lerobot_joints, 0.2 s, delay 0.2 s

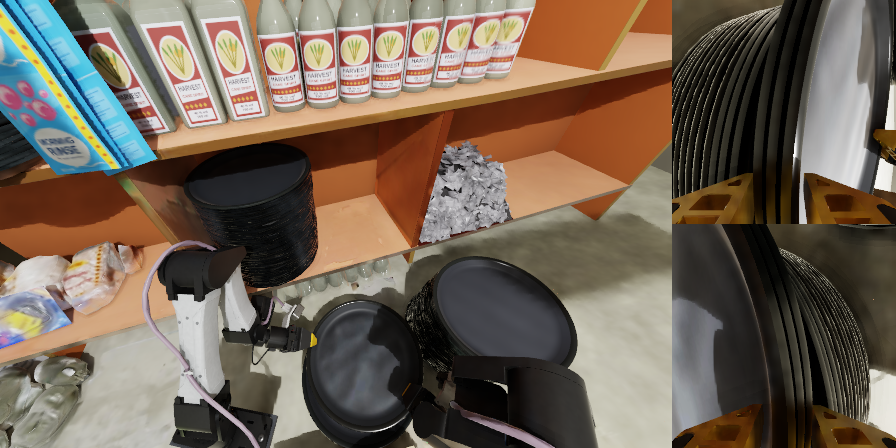R joints 73 123 7 61 25 95, 135 -103 130, 55 37 -75, -32 -73 -60, 23. L joints 4 129 24 29 58 -2, 227 188 133, 19 -83 -52, -13 -55 83, 22. Camera -6 18 865, 70 17 -69, 15 -98 -8
{"right_j1.pos": 72.6, "right_j2.pos": 123.1, "right_j3.pos": 6.9, "right_j4.pos": 60.6, "right_j5.pos": 25.0, "right_j6.pos": 95.3, "right_grip.pos": 25, "left_j1.pos": 4.1, "left_j2.pos": 129.4, "left_j3.pos": 23.9, "left_j4.pos": 29.3, "left_j5.pos": 57.9, "left_j6.pos": -2.1, "left_grip.pos": 24}

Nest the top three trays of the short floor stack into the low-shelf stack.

{"right_j1.pos": 72.8, "right_j2.pos": 117.4, "right_j3.pos": 7.4, "right_j4.pos": 58.0, "right_j5.pos": 25.8, "right_j6.pos": 96.0, "right_grip.pos": 18, "left_j1.pos": 2.7, "left_j2.pos": 126.0, "left_j3.pos": 23.6, "left_j4.pos": 27.4, "left_j5.pos": 62.6, "left_j6.pos": -2.4, "left_grip.pos": 17}
